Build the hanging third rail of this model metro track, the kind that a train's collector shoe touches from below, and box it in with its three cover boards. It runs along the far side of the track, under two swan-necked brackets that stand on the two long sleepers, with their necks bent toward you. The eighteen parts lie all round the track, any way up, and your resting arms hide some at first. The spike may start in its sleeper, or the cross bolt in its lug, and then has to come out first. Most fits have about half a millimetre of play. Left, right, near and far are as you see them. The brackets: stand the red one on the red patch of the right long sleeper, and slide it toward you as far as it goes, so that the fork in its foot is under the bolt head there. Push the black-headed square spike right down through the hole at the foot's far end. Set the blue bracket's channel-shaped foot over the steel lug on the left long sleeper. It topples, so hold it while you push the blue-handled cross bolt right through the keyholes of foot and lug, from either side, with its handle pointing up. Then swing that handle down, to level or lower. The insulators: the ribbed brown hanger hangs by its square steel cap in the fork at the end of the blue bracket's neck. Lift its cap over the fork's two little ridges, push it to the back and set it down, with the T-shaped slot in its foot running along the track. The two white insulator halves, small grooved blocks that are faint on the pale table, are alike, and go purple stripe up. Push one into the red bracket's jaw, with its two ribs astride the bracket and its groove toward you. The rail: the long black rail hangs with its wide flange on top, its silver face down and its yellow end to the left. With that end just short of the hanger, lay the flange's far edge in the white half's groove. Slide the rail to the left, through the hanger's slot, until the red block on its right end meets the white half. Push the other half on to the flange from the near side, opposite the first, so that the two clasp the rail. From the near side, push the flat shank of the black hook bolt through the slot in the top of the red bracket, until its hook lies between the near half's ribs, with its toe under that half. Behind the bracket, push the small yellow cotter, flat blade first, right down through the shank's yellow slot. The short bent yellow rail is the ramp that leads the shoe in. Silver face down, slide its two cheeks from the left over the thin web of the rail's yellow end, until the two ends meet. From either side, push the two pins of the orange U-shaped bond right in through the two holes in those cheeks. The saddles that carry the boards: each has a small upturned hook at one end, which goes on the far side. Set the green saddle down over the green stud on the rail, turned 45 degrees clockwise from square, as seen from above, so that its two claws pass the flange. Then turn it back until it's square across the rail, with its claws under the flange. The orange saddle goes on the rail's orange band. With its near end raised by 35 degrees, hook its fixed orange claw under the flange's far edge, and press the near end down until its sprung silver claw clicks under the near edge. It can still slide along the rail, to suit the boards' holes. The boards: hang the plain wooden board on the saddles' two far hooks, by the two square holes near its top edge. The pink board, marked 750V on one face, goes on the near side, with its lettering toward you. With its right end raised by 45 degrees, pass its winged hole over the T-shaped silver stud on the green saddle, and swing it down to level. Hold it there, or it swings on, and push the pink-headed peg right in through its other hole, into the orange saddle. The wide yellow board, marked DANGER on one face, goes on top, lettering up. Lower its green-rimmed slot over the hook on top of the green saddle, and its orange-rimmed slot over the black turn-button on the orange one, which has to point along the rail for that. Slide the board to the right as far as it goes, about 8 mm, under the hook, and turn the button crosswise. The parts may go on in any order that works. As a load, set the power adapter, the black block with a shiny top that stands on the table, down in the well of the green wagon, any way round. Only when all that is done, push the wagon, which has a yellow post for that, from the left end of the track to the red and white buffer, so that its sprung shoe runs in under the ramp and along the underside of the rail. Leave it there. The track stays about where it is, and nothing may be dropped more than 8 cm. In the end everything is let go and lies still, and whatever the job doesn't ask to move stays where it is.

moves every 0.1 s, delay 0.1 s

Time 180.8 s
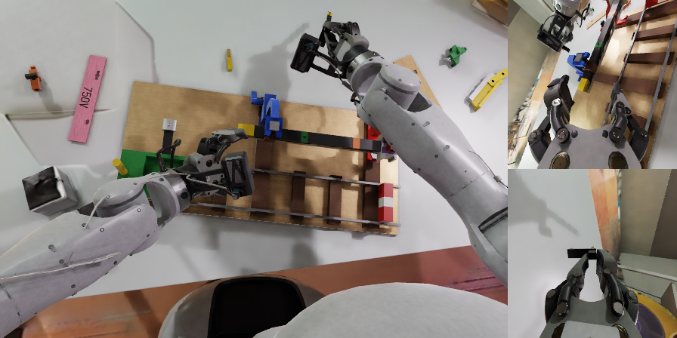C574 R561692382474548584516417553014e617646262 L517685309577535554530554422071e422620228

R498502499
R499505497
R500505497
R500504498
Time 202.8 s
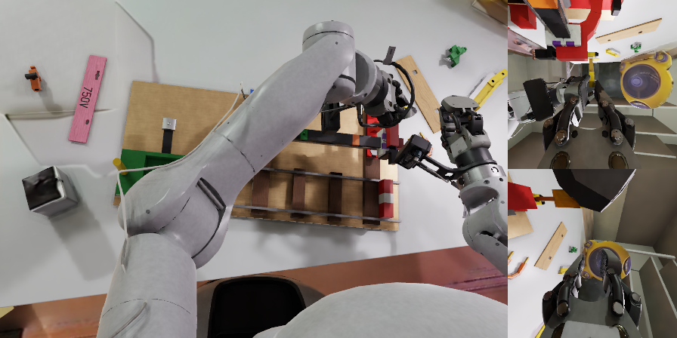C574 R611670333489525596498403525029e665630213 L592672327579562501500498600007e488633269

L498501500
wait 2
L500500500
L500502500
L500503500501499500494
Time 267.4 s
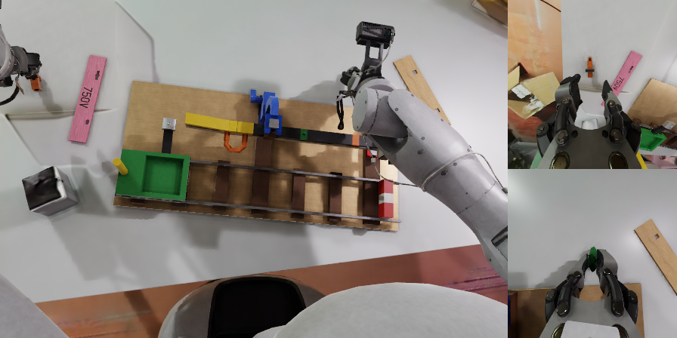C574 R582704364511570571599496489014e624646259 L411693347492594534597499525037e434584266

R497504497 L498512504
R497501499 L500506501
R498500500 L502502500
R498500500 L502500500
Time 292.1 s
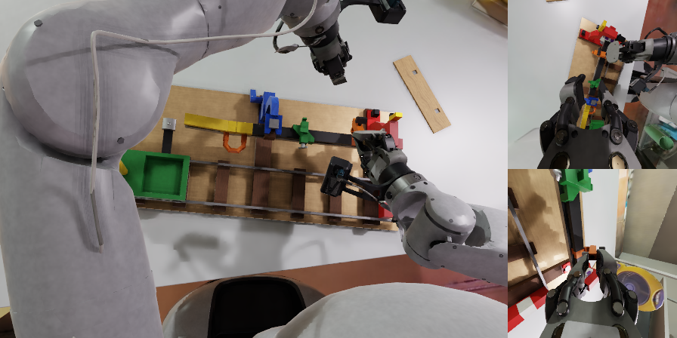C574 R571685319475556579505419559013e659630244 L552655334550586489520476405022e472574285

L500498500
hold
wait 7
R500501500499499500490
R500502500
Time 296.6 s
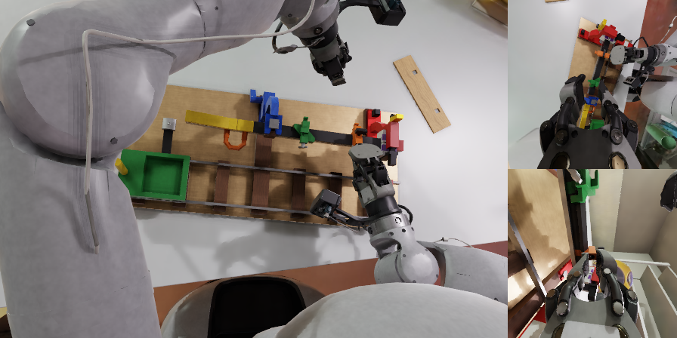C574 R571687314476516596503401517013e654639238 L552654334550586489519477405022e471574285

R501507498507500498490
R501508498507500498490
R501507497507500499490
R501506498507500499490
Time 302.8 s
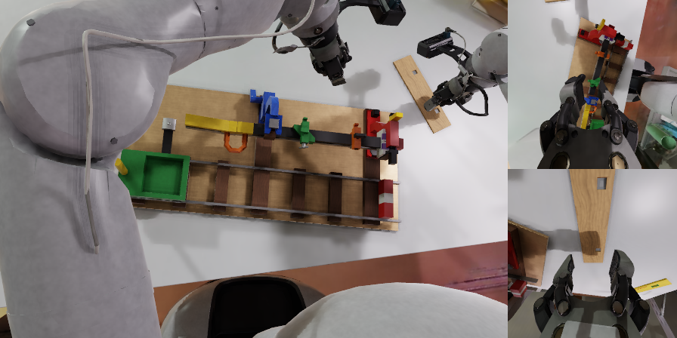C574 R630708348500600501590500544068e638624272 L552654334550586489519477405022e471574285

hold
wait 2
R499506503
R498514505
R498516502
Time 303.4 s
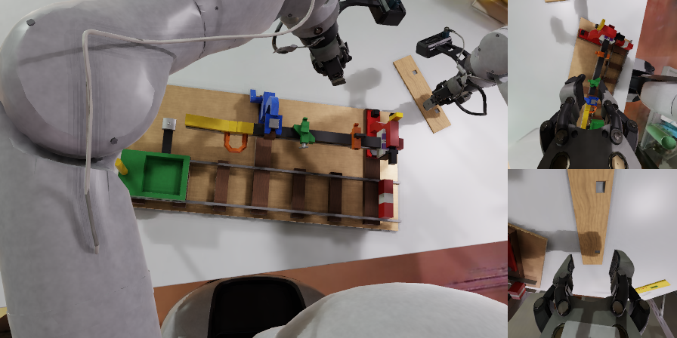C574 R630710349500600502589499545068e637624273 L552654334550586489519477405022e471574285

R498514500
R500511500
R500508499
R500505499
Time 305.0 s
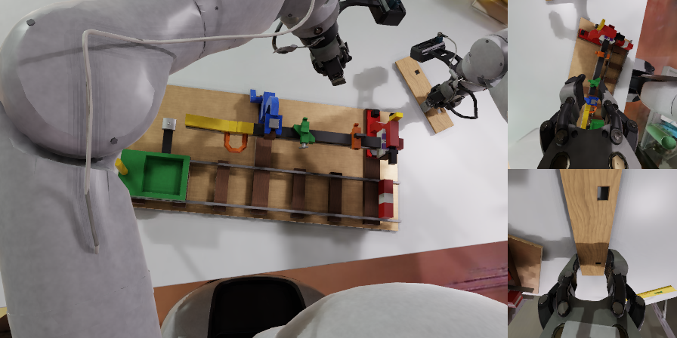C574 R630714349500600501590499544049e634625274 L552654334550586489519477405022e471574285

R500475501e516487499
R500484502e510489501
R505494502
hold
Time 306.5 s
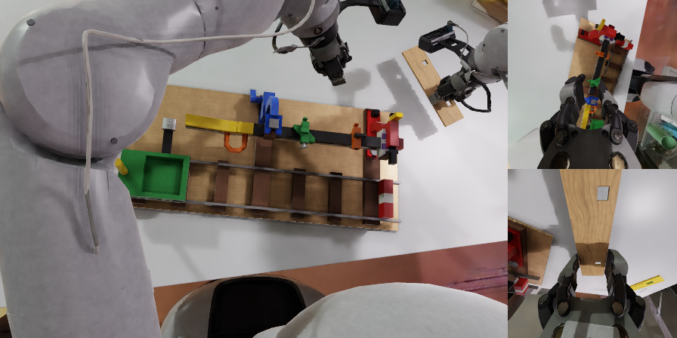C574 R629703350502600505588496547049e642621271 L552654334550586489519477405022e471574285

R493469500514488493490
R491466499515486492490e531483482
R486464499517485491490e527481485
R484462499518485490490
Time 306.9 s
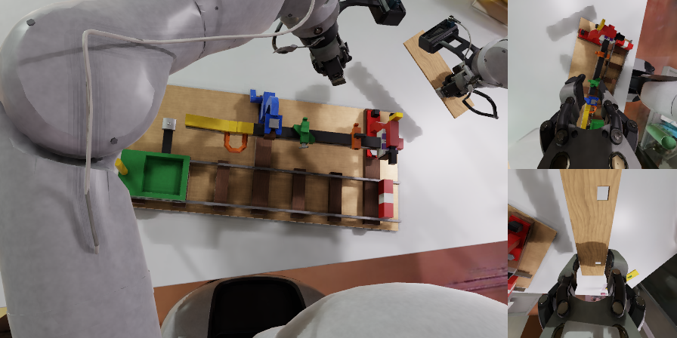C574 R626689351510596527578476558049e653617264 L552654334550586489519477405022e471574285

R477466498517484492490
R472470497516484492490
R467477494516484492490
R461482493517484493490
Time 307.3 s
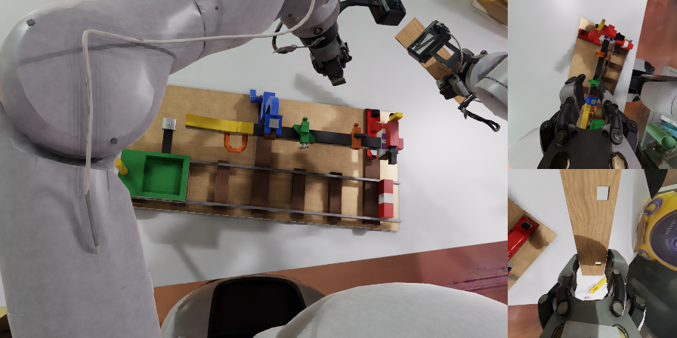C574 R615674351515582556556447563049e659614259 L552654334550586489519477405022e471574285

R459490490516484493490
R458495487515483493490
R458500485515483493490
R457502483515483494490
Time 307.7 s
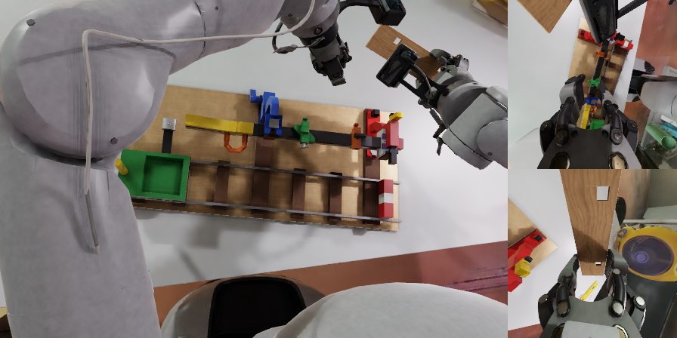C574 R601670349510566575537428558049e660615258 L552654334550586489519477405022e471574285

R457504481514483494490
R458504480515483494490
R458505480515484494490 L500501500500500501500
R459506479514484494490 L500501500499500502500e501505501
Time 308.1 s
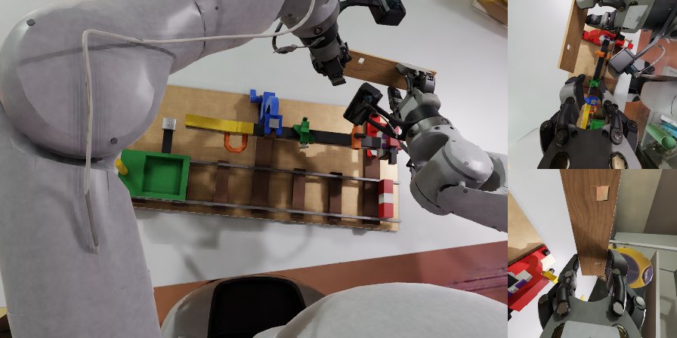C574 R585669343496544589515412544049e658619258 L552654334550586489519477405022e471574285

R463505482512485495490 L499503500499500504500e504505502
R470505485511488496490 L501505500499500504500
R477503489509491497490 L501506499499501506500
R481504491506493497490 L500506500499500507500
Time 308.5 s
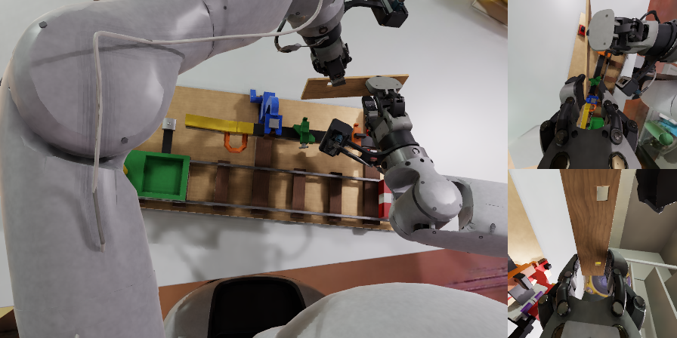C574 R570669336480526594500404527049e654624259 L552656334545589488520477405022e474575285

R485501494504495498490 L500506500499500507500
R487501495503496499490 L499505500499500506500
R489500497502497499490 L499504500499500504500
R490500498 L499503500499500503500
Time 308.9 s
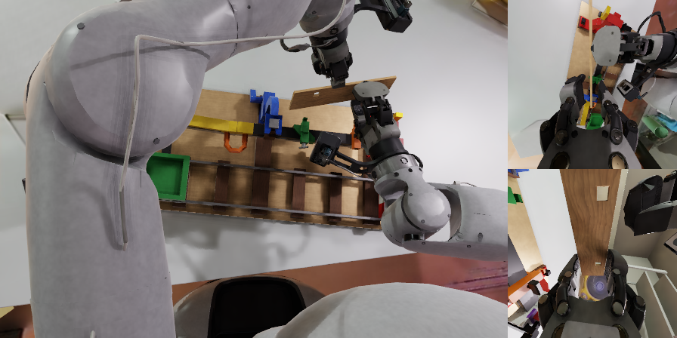C574 R565669335476522594496402522049e652625260 L552657334538592488522478405022e478575286

R493499499 L499502500
R497499500
L499502499
L499502499
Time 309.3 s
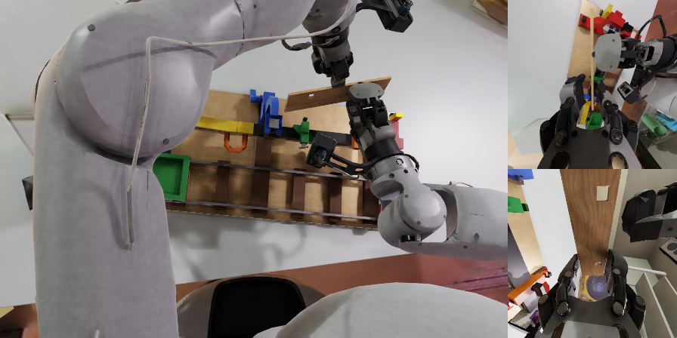C574 R564669334475522594496403522049e651626260 L552658334537592487522478405022e479575286

hold
hold
hold
hold
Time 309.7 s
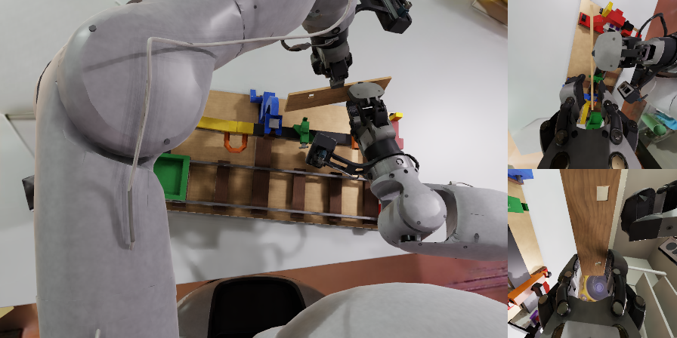C574 R564669335475522594496403522049e651626260 L552658334537592487522478405022e480576286

L502505499
L504510498
L504508499
L502507499
L502507500
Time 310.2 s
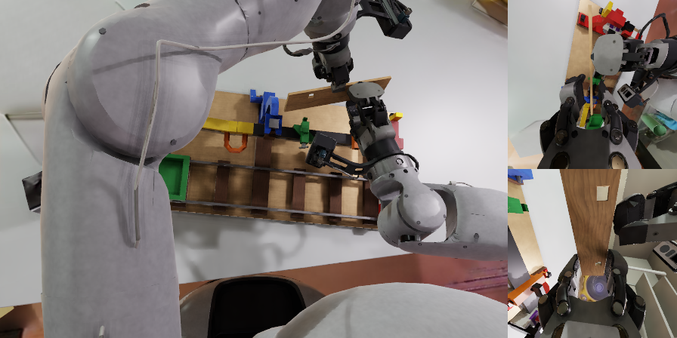C574 R564669335475522594496402522049e651626260 L553661334537592487522477405022e481577286

L502508499
L502505500
L502505500
L502506500
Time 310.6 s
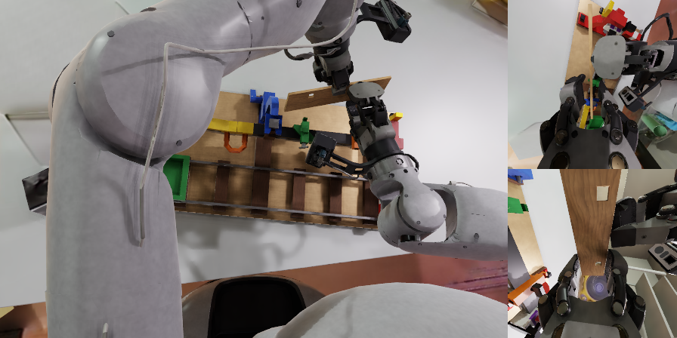C574 R564669335475522594496402522049e651626260 L555663333537592487522477405022e482578286

L501505499
L501504500
L501504500
L500503500501500500479
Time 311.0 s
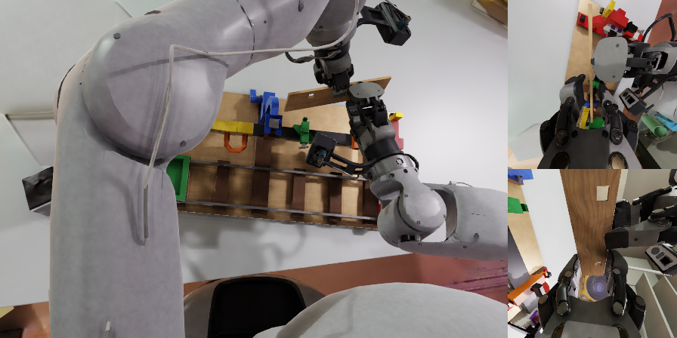C574 R564669335475522594496402522049e651626260 L555665333537592487522477405022e482579286

L499501501501500500479
L499500500500500500491
hold
hold
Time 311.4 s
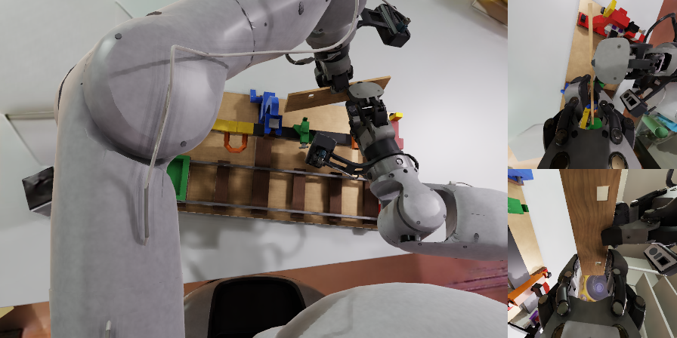C574 R563669335475522594496402522049e651626260 L555665333537592487522478405005e482579286

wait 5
R500500500500500500516
R500501500500500500516
R500501500500500500513
L499500502
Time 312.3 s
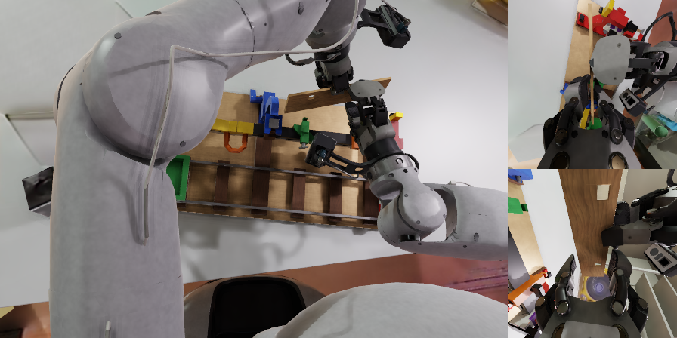C574 R564669335475522594496402522062e651626260 L555665333537592487522478405005e482579286

L499500502
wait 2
R501499496
R502498493
R504499488
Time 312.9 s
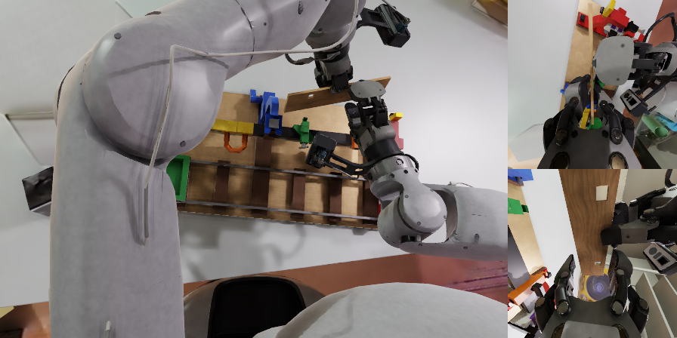C574 R564669334475522594496402521063e652626260 L555665333537592487522478405005e482579286

R505499484
R509502474495499500486
R513505465491498500486
R518514460489498500478 L505502500503502500496
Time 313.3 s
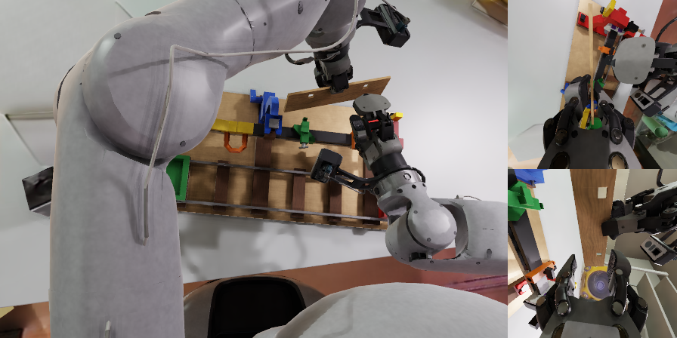C574 R566668326473525593496403525055e655624256 L555665333537592487522478405005e482579286

R519521458488498500485 L509505501505504500496
R517527467489499500480 L513511498509507501496
R514530477490499500486 L514518497513509501496
R509527487493499499492 L510525492515512501496
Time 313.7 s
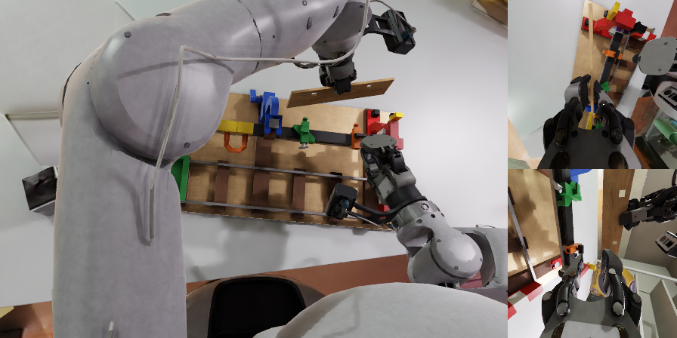C574 R571677311470539587496408540029e662621249 L558668335536593496516489402005e483579286

R507522494495499499500 L505529491517513502496
R504515498497499500500 L500528490515511502496
R504511500 L498525491513510501496
R502507500 L498521492510508501496
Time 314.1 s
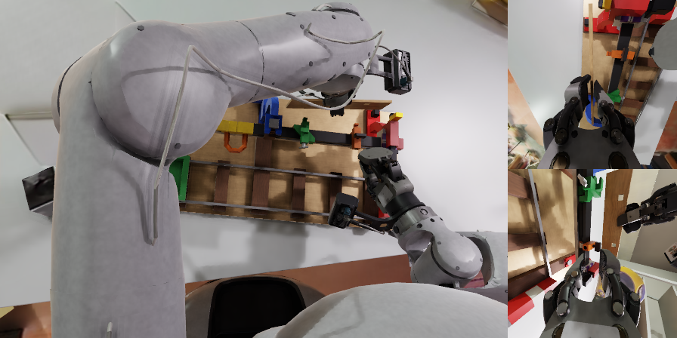C574 R573684309469544584496411545024e663621248 L560679333535593514500514401005e482579286

R500503499 L498519491506506501496
L499516492504504501496
L499515492502502501496
L501512492
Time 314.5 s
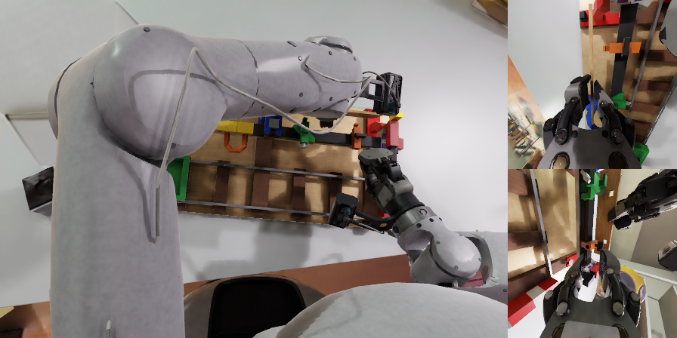C574 R574685309470544584496411545024e663621248 L559686331535591521493525403005e482581287

L501510493
L502505495
L502503496
L502501497
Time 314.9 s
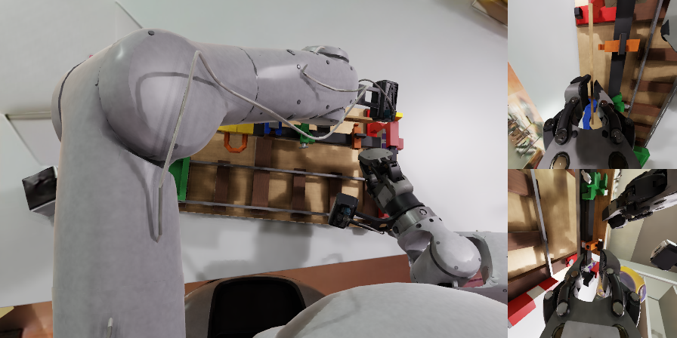C574 R573685309470544584496411545024e663621248 L559688330535591521493525403005e482582287

L502501497
L502501497
L502501497
L502501498
L501501498
hold
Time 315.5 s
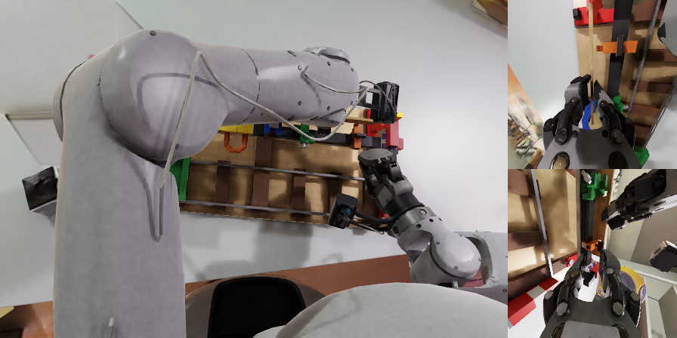C574 R573685309469544584496411545024e663621248 L559688330535592520492524403005e482582287

hold
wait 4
L500500497
L500500495
L499500497
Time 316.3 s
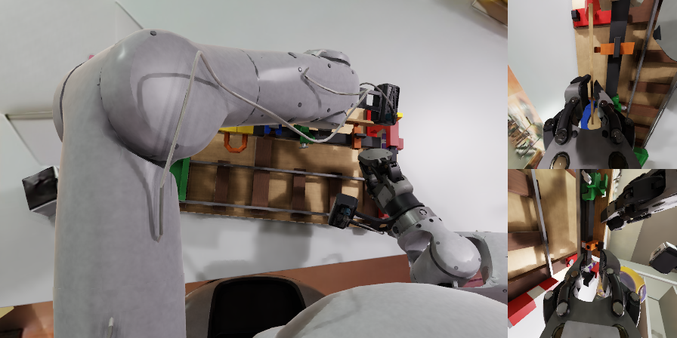C574 R573685309469544584496411545024e663621248 L560688328535591520492524403005e482582287

L498501500
L499501498496500500496
L499501497492500500496
L499501498494500500496
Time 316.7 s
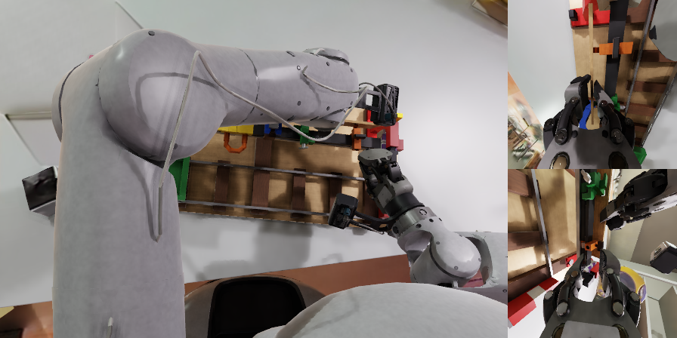C574 R573685309469544584496411545024e663621248 L559688328535592517492520402005e482582287

hold
hold
hold
hold
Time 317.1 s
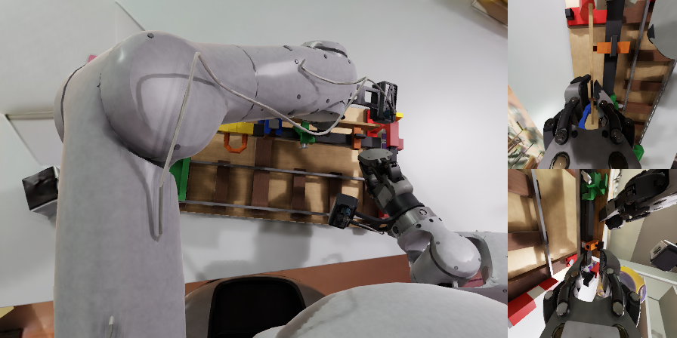C574 R573685309469544584496411545024e663621248 L559689327535593513492517402005e483583287

L500500498495500501496
L500500497491501501496
L501499499490500500496
L500500499490499500496
L500500500494500500496
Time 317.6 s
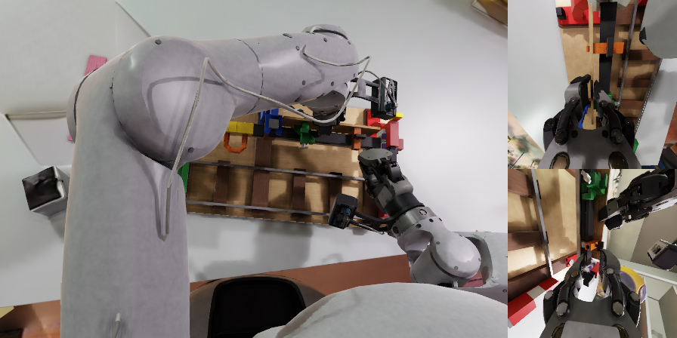C574 R573685309469544584496411545024e663621248 L559689326534594499491502400005e484585287

hold
hold
hold
hold
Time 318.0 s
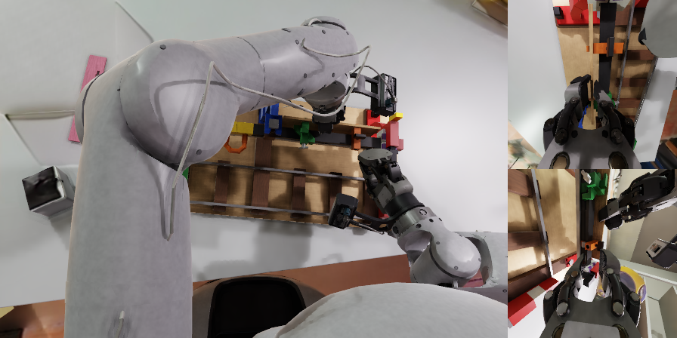C574 R573685309469544584496411545024e663621248 L559689326534594497491500400005e485586287

L500502500
L500503500
L500504500
L500504501
L500503500
hold
